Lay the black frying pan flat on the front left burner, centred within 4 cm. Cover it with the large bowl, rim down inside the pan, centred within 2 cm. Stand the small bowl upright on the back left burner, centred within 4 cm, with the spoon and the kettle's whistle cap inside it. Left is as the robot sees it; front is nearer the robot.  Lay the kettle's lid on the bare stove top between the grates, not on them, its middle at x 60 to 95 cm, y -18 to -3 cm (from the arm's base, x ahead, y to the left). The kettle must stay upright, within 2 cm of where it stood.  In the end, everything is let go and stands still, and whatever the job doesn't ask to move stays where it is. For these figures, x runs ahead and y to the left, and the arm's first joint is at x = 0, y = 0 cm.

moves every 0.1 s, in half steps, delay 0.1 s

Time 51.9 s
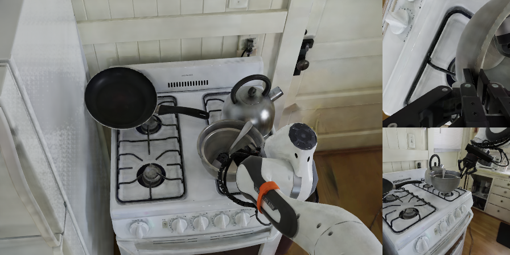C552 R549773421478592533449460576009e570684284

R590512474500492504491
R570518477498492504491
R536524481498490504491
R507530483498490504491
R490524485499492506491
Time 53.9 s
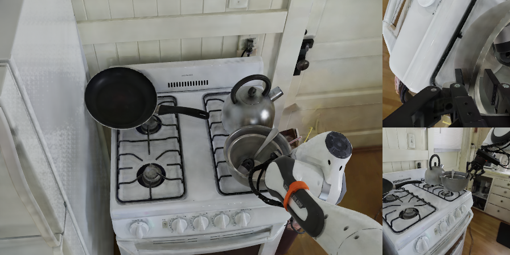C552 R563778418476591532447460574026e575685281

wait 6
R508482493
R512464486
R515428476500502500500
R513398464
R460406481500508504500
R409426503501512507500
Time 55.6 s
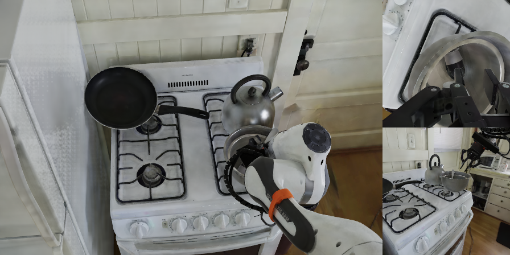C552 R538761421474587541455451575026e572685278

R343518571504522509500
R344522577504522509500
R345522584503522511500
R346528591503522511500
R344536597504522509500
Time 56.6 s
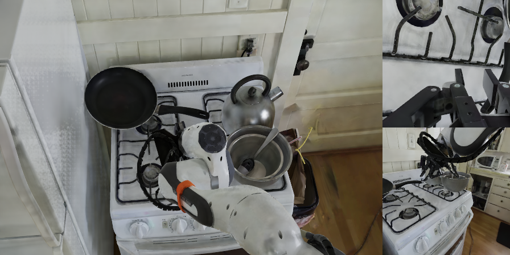C552 R485771445475580555475440576026e540688306

R341556612507522513500
R341556612507522513500
R341556612508520511500
R348554608508520511500
R351552606508520511500
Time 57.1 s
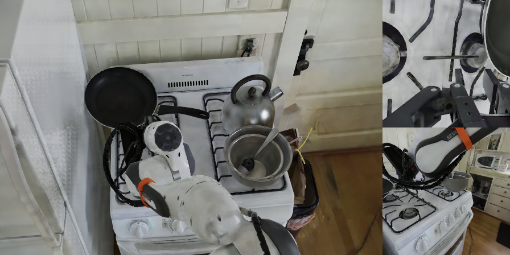C552 R460780460476576560486436575026e521700320

R379542589507516508500
R404534571505514507500
R437522548502510505500
R460512531500508504500
R476506519498506504500
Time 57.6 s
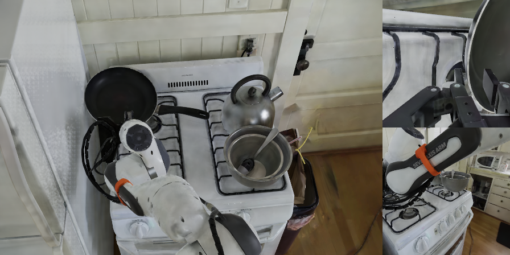C552 R446786471477572565492432573026e510713328

R481504510495506504500
R483506507494506503500
R482510504494506503500
R485510503496504503500
R487510502
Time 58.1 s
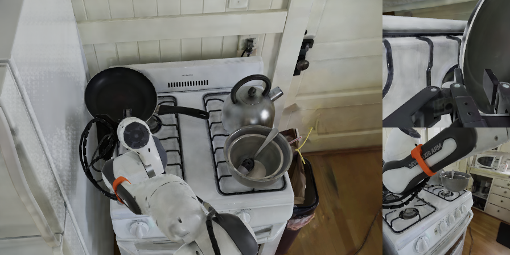C552 R444785472478573565494433574026e508715329

R495508502
hold
hold
R503496499
R503496499
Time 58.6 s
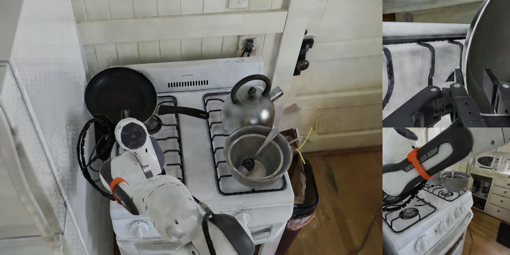C552 R443787473478573565495433574026e507717330

R502498496
R502498496
R500500496
R500500496
R502500496
R502500496
R499514506
R498526517
R493546533
R488564551
R485562558
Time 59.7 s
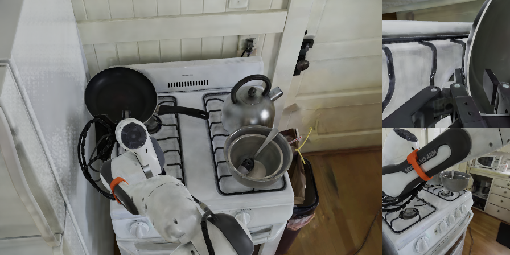C552 R443790474479574564496434575026e507720331

R482556558
R481542551
R482528542
R483516532
R488506523
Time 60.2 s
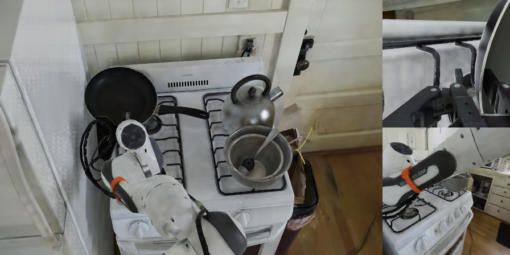C552 R442799480479573565495433574026e505728336

R490502518
R492502514
R495504513500498500474
R495506513500498500474
R496506511502498501477
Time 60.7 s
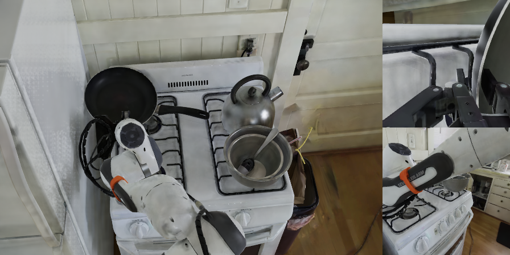C552 R441798481479573565495433574013e505730338

R497504510502498501487
R499502506500498500495
R499502506501498498495
R501494503502498496495
R504486500502496492495
R509480496503496486495
R512472491503496481495
R513472493505496482495
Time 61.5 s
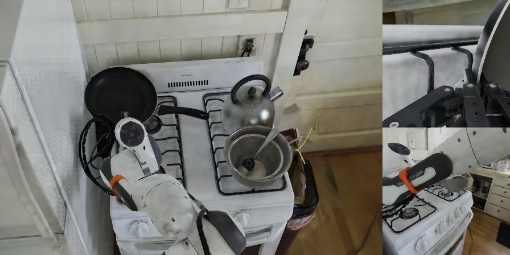C552 R441798481480574564494434575005e505731338

R510474494506496485495
R509474496506496489495
R508476498505496491495
R508476498505496491495
R508476498505498491495
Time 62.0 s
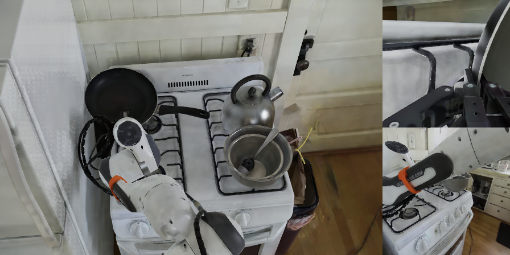C552 R441798481482575564491434575005e504730337

R506476497506498494495
R505478498
R504480497
R504482497
R504486497
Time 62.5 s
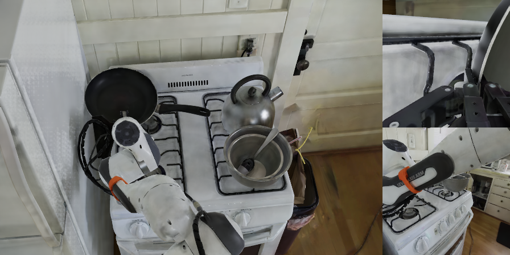C552 R442797481484575565488434574005e504730337

R501488498
R501490498
R500494500
hold
hold
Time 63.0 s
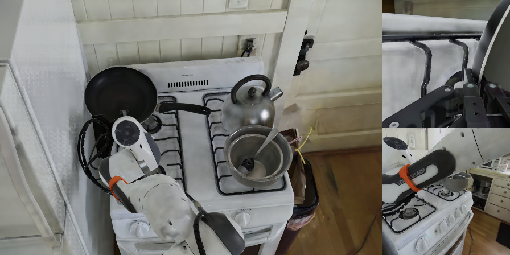C552 R442795480483574565488433573005e504728336

hold
hold
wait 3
R509490500500494500495
R519480499501488498495
R541466488499476497495
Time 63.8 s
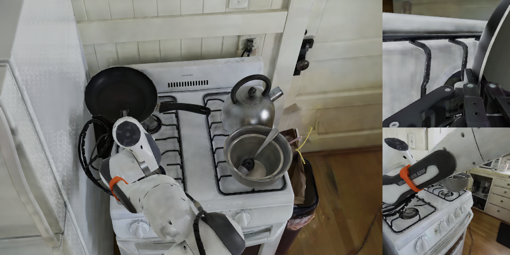C552 R443794481483573566487432572005e506726336

R561454476496466495495
R579452452493458492495
R590450431491452491495
R590454410491448491495
R587458395490446490495
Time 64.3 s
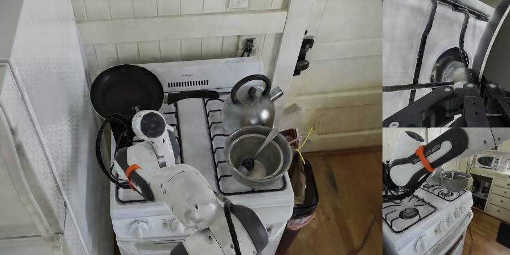C552 R457787477474576560468435569005e518714335

R583466386491446491495
R581472380490446490495
R579484377490444490495
R578490374490444490495
R573498374492444493495
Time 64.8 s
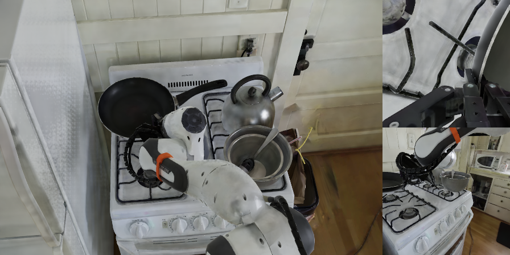C552 R475784462464581547443441557005e536699327

R569504374494444494495
R564512373493444496495
R560516373495442497495
R552518380496446500495
R545520388497448501495
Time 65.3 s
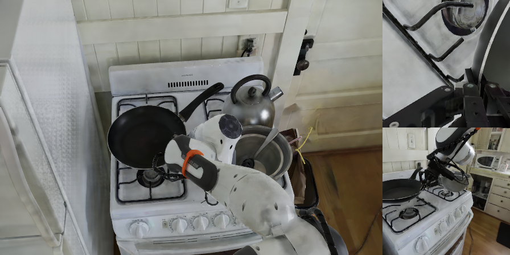C552 R491789443457585531423448537005e545691317

R523524417498462504495
R502528442499474506495
R483522464498484508495
R473518478497490510495
R472504489499492511495
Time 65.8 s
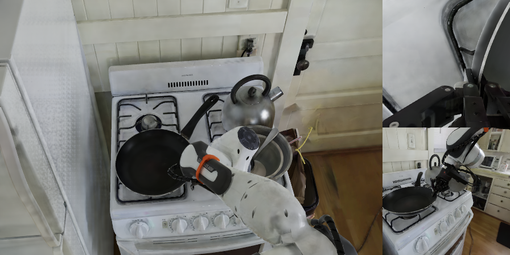C552 R498796432456586524417450526005e547689312

R473500495500494509495
R477498496500494509495
R478496499500496509495
R478496499500496509522
R478498499500496509522
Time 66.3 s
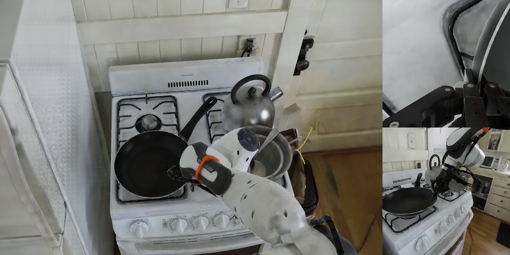C552 R497797432455586524417450525006e547689312

R479498500500496509520
R488502498497498505510
R495506497
R499508497
R499508497
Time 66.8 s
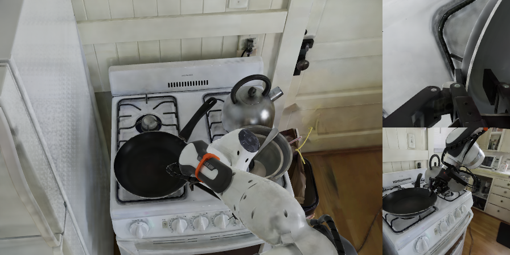C552 R495795432452584524419447523026e547689312

R496508498
R498508499
R497506501
hold
hold
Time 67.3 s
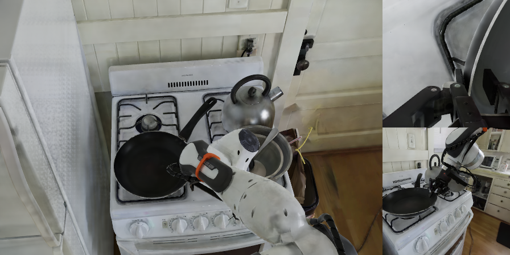C552 R494796431451584523419447524026e548689313

hold
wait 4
R512482495
R521466491
R531438485494504490500
R539412478490508481500
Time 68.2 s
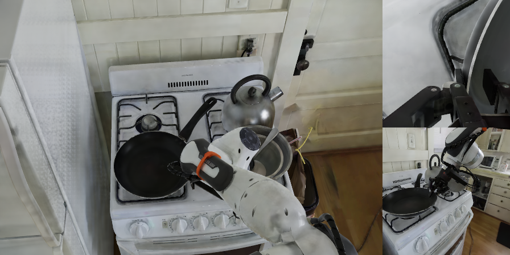C552 R495794432451584522419447524026e548688311

R559396464484514471500
R574388452481518464500
R601398436481518464495
R620410426482518465495
R634422421483518468493
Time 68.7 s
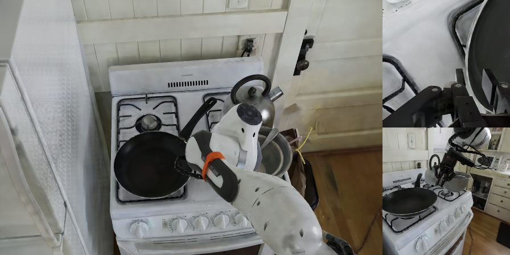C552 R509776425469594514413466535021e550685301

R641428417484516471500
R644434424486516472494
R647438430486516472500
R652450455486514472495
R656458480488514473500
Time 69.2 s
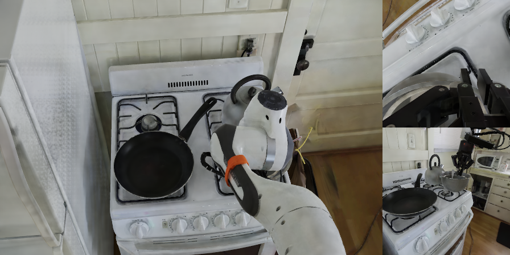C552 R536763412485599506412484546013e553683291

R652480521488512475500
R647498553489510478500
R626518582491506484500
R610532603492502489500
R581534594493498492500
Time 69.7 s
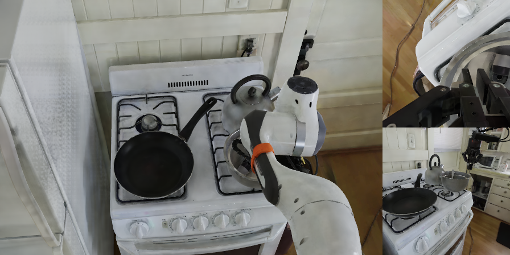C552 R562762419496600502415495553011e555684296

R560528578495496493500
R534514550497496494500
R517500527497494494500
R508490514499494493500
R506488506499494493500
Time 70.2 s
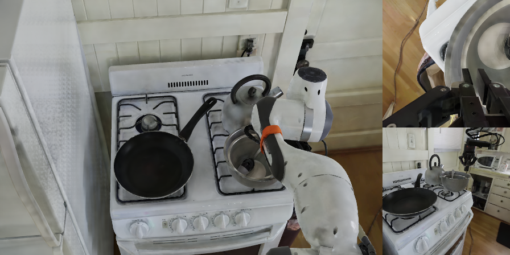C552 R569766428496600500416497554011e557687308

R505490503499496493500
R504494502498496495500
R501496503500496496500
hold
hold
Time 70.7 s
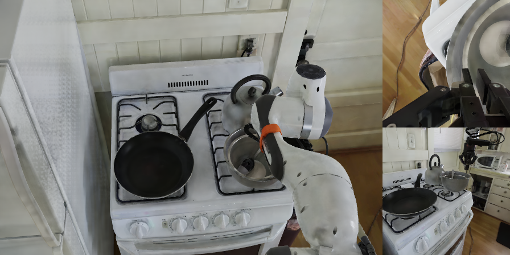C552 R569765428499600499415499552011e557687309

hold
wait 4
R501516498
R500532496
R500550496
R497564496
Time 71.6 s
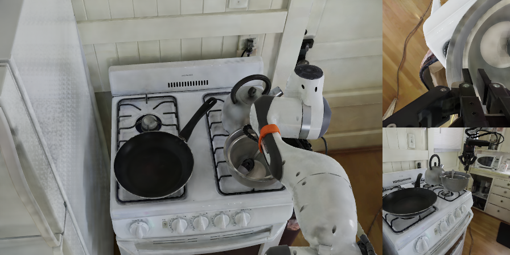C552 R569767428499600498414500552011e557688310

R497562496
R497554496
R497536496
R497520496
R497510496504500500513
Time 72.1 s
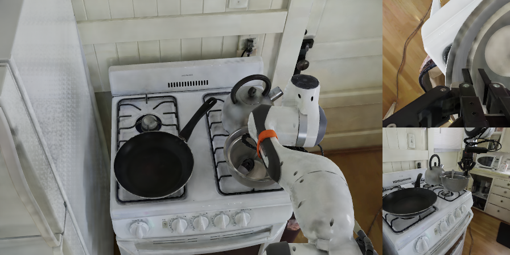C552 R569776428499600497414501552011e557688311

R499504497504500500513
R500504496504500500510
R501504494
R500504491
R500500491
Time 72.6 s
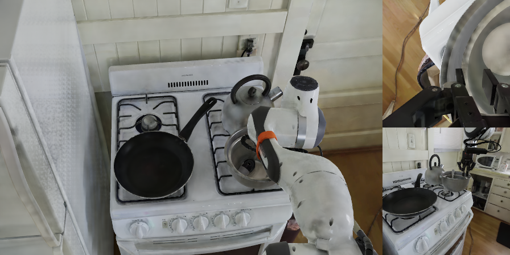C552 R569777429499600499414500552025e557688311

R500498491
R501496494
R499496497
hold
R497512501
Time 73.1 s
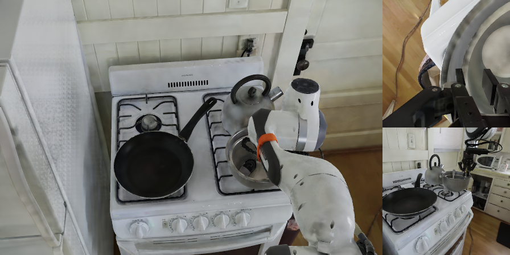C552 R569776427499600499414500552025e557687309

R497524501
R499536502
R498544504
R498546504
R500546504
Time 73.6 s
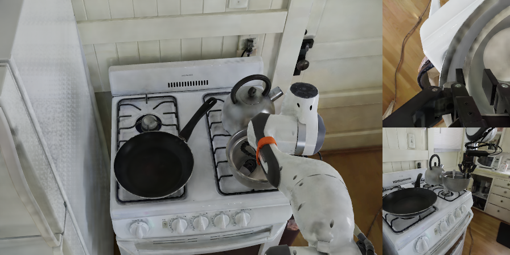C552 R569781427499600500414500552025e557687309

R499536506
R498526508
R495520509
R494518511
R494518511499500502475
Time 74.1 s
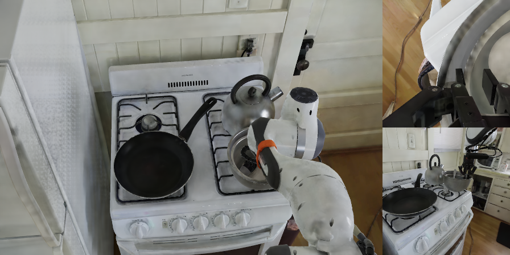C552 R570783426500600500414500552025e557687309

R494518511499500502475
R494518511499500502479
R493518510499500502488
R493512510497500501488
R491506509497500501488
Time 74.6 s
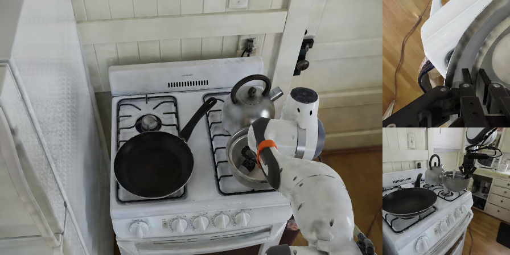C552 R570783427500600500414499552012e557687309

R491500509
R491496509
R493496510
R493496508
R494498506
R495498504
R495498504
R495498504
R495500504
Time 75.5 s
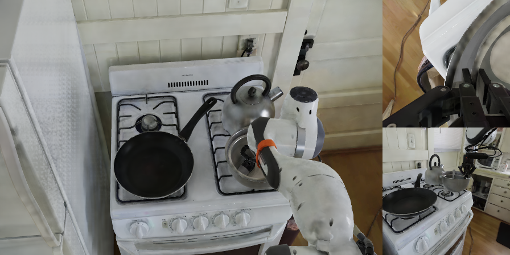C552 R569782427500600501414499551011e557688310

R496500503
R496500503
hold
hold
hold
